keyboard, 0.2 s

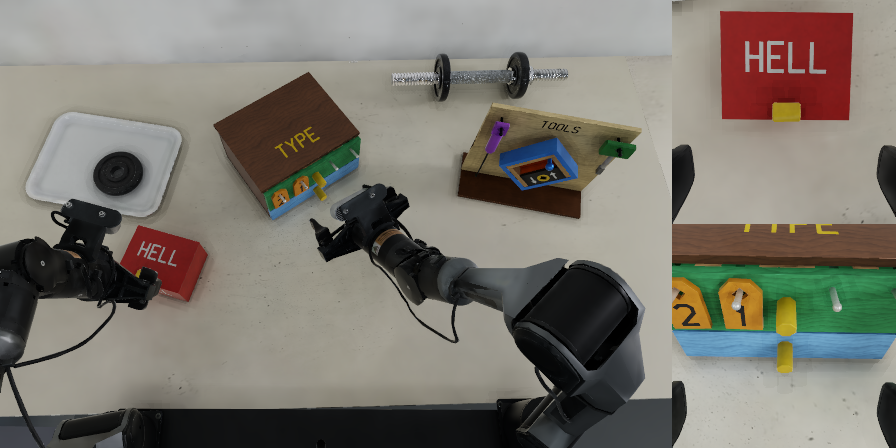R 15 774 350, -48 54 69, 82 0 58, 104. L -314 709 210, 7 97 25, 96 0 -27, 104. Camera 865, 0 92 38, 100 -1 0

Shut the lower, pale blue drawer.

esc
